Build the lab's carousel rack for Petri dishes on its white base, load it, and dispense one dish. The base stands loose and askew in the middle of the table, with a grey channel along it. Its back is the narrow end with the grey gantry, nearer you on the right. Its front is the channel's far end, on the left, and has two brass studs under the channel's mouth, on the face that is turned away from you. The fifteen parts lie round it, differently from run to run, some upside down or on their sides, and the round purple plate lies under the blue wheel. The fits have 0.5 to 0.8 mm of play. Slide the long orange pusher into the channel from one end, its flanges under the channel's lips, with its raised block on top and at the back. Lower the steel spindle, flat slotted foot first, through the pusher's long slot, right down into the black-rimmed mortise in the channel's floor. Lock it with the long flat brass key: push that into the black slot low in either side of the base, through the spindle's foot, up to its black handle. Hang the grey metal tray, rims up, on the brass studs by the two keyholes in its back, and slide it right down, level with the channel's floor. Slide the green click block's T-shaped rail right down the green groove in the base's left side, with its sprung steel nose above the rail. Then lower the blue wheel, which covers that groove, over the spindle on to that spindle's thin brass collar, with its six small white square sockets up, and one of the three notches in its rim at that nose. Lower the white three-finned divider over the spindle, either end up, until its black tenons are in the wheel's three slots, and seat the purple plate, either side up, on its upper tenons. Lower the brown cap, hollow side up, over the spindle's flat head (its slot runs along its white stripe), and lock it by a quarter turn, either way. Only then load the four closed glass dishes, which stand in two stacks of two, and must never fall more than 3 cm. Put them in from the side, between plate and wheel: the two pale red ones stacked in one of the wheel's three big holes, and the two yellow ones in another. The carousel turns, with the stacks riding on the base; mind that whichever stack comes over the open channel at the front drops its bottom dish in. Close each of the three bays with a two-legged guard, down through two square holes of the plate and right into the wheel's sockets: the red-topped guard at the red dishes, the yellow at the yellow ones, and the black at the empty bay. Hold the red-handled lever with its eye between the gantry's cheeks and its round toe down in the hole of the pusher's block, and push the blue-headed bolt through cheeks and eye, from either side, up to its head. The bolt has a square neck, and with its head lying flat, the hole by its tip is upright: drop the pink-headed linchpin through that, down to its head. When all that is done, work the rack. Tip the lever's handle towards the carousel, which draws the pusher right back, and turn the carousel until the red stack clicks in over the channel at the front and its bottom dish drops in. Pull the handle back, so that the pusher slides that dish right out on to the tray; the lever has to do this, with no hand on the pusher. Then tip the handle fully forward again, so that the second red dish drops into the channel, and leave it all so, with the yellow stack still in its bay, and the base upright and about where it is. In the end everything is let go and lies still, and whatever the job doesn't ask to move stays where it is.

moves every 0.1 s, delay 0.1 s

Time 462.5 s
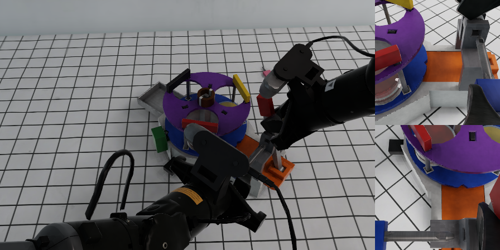C550 R528604340451579538563501578012 L517609319556549567577500436024

R500500499 L501500501
L501500502
L501500503
L501500503
hold
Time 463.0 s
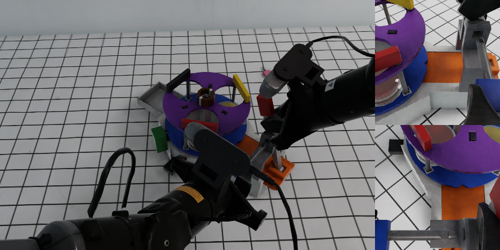C550 R528604340451579538563501578012 L517609320556549567577500436024

hold
L501500501
L502499503
L503499504
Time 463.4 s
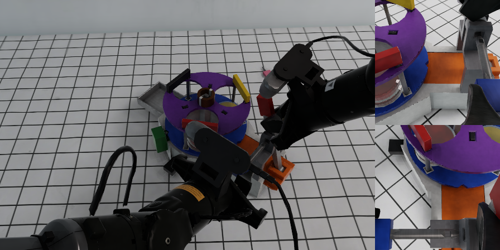C550 R528604340451579538563501578012 L517609321555549567577500437024

L504499504
L504500504
L504500504
L504500504
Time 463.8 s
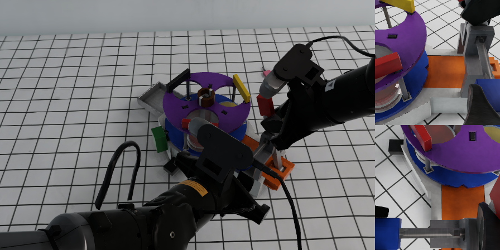C550 R528604340451579538563501578012 L519609322555549567577500437024

L504499504
L504499504
L504499505
L503499505
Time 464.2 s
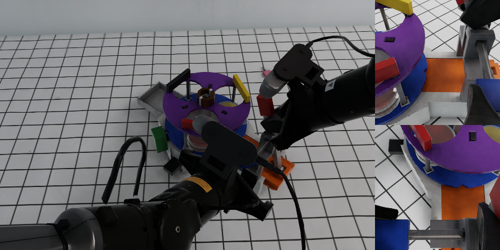C550 R528604340451579538563501578012 L520609323556549567577499437024

L503499505
L502499503
L501499502
hold
